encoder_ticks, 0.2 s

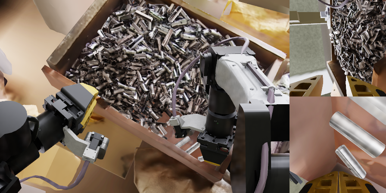R joints 17 136 95 -87 -1 -63, 275 -142 1, -58 -16 -80, 81 -22 -55, 0. L joints -12 50 15 14 14 95, 292 130 149, 84 -41 -34, -31 15 -94, 27. Camera 108 -28 702, 36 10 -93, 27 -96 0
2241,3592,3128,1062,2038,1327,0,1912,2617,2215,2212,2204,3129,27

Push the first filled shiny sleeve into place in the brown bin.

2241,3608,3129,1055,2049,1328,0,1912,2617,2215,2212,2204,3129,27
